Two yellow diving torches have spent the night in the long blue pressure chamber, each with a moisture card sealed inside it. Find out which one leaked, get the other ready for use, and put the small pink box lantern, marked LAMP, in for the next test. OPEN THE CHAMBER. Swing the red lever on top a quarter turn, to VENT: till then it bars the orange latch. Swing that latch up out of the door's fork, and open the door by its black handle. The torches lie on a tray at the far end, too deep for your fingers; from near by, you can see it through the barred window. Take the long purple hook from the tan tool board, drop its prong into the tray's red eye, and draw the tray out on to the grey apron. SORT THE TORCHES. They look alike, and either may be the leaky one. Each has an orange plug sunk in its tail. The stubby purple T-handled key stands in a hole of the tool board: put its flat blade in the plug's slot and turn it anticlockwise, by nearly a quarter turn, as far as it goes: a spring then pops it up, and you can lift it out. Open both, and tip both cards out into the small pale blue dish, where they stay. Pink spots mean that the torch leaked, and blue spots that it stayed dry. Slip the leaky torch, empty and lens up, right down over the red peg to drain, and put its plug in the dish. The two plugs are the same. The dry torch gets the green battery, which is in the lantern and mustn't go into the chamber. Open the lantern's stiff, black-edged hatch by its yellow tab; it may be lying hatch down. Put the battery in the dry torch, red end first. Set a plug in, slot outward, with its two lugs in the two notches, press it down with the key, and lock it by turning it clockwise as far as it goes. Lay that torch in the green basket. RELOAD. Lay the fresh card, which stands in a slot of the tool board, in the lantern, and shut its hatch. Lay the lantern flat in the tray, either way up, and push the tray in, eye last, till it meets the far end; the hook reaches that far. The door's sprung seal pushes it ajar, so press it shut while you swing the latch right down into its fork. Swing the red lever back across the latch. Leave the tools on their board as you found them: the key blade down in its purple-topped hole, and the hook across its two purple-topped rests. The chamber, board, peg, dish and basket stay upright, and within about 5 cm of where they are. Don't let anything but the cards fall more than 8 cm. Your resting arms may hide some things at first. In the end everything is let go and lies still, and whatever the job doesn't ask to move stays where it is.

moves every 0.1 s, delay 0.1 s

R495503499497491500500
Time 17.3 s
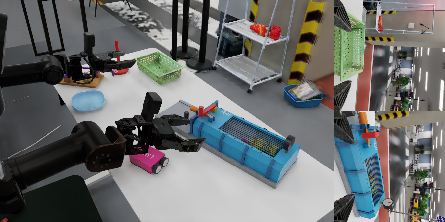C536 R528649433588524540542497409095e398621359 L467644549584507554554493416094e334624480

R489506498494481501500
R484510490490472501500e528478437
R480511490487464501500e539470433
R479515487485462501500
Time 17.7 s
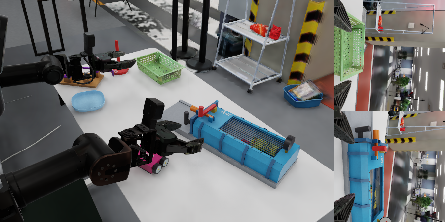C536 R520652433565532569575488435095e407615344 L467644549584507554554493416094e334624480

R480514487486463501500
R481515487486463502500
R482514489487462502500
R481514490487462501500
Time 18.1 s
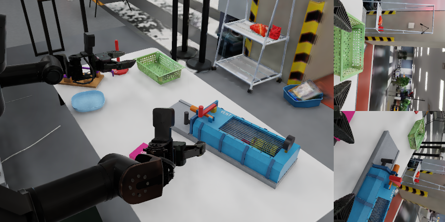C536 R511657429523546586597483482095e424604332 L467644549584507554554493416094e334624480

R482515489487462501500
R483513490487463501500
R484512491487463501500
R484510493488463501500
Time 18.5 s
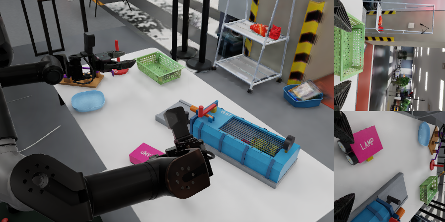C536 R499664424468564570587490548095e447599341 L467644549584507554554493416094e334624480

R485510494488464501500
R491507497491473501500
R496504500494483500500
R499503499497492500500e512492512
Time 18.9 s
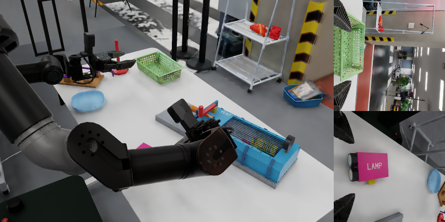C536 R494667421444571543560500580095e459598357 L467644549584507554554493416094e334624480

Re507493502
R500501497
hold
hold
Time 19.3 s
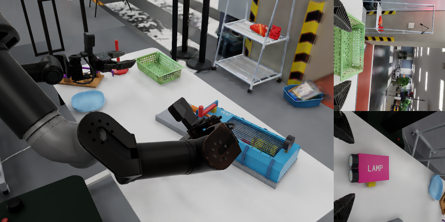C536 R494667422443571541558500581095e462597359 L467644549584507554554493416094e334624480

hold
hold
R497506502
R494511505
R488519507 Le493497518
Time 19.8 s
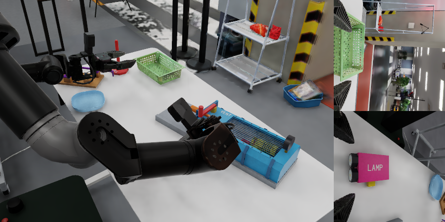C536 R493669423443571541558500581095e461597359 L467644549584507554554493416094e333624481

R485523509500501500500 Le492496524
R486521507e499502500 L502500498
R489516505e501499501
R496509500499499500460 Le495497515
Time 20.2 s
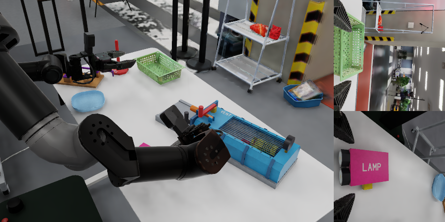C536 R488676426443571543560499580095e460599360 L467644549584507554554493416094e332623485

R499503500500500500460 Le495497516
R501500500500500500460
R500500500500500500460
R500499500500500500460
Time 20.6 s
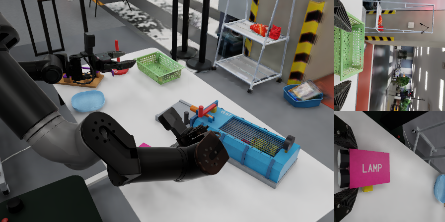C536 R487678426443571542559500581072e460599361 L467644549584507554554493416094e331623487

R501499500500500500460
R501500500500500500460
hold
hold
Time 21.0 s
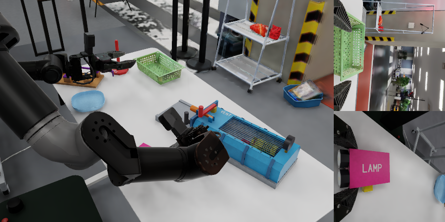C536 R487678426443571542559500581072e460599360 L467644549584507554554493416094e331622488

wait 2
R500487500
R500475500
R497467506497506503490
R492466511493511508490 Le497497512
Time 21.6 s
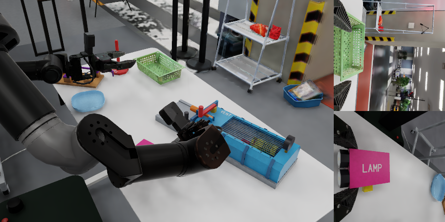C536 R488672426443571542562503579072e460597356 L467644549584507554554493416094e331622489

R484470521488520515490 Le496496515
R480475528483530521490e501488485
R477479531481532523490e503492494
R482485520486521516490
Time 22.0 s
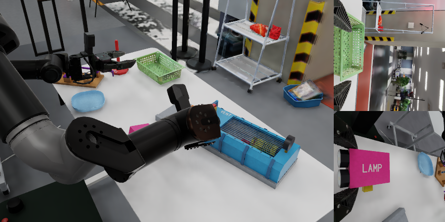C536 R483661435443566549582537545072e459593348 L467644549584507554554493416094e330622491

R482484522487521517490
R489488516491515512490
R487487522490518515490 Le498497510
R484488528483529524490 Le498497510
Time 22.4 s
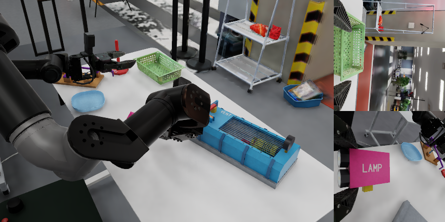C536 R477658442444563554579561510072e460595353 L466644549584507554555493417094e330621492

R478486536482531529490
R482487536483532529490
R483489535483532530490
R483491534477538536490e507494504
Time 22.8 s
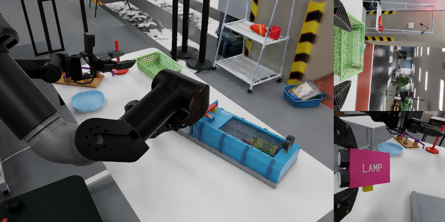C536 R469656453445557561555580475072e460600362 L467644549584507554554493416094e330621494

R477486541472544547490e498499491
R475484546467551557490
R477487546460558569490e478510470
R475494543453562581490e468516464
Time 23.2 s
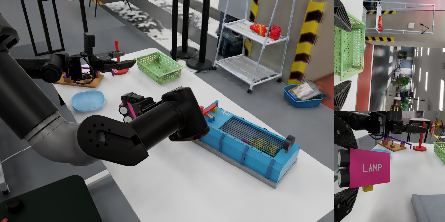C536 R463654465449550570535586463072e459601362 L467644549584507554554493416094e330621494

R470503540448563594490e447533469
R460512537447561604490e418552483
R448517534451557608490e404558495
R436516529459551607490e401552506
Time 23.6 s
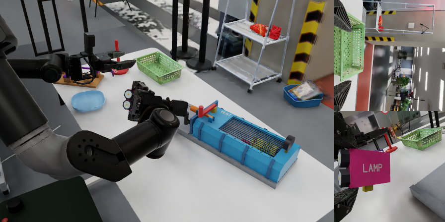C536 R465653482465546582464574443072e446610361 L467644549584507554554493416094e330621494

R439513520469540591490e416539510
R443511514477530575490e429528514 Le499498505
R451514507485518553490e444520516 Le499498505
R465516503492509530490e459513516
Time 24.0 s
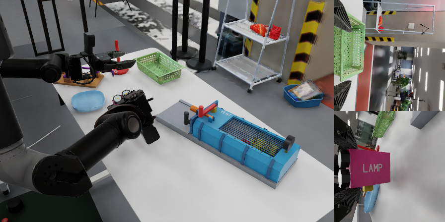C536 R454658487463541584413517454072e428620364 L467644549584507554554493416094e329620495

R492511496497503507490 L496504484497507507460
R509508489497501499490 L491509469494514514460
R509510483494500497490e493501499 L484509453492521521460
R509513481493501497490e491501499 L481512441490526526461
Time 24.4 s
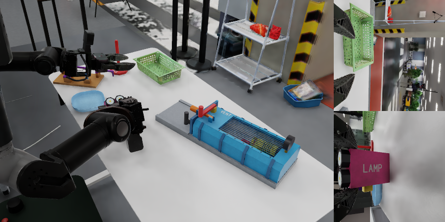C536 R450661486461540583410501457072e419622366 L464648540588524540543494410065e324617501

R509516481493502498490 L480509437490525527477
R509520480492501497490 L480509439491522527487
R508522482491500497490 L483507440492517527495
R507522484492500497490 L485507442493513527500
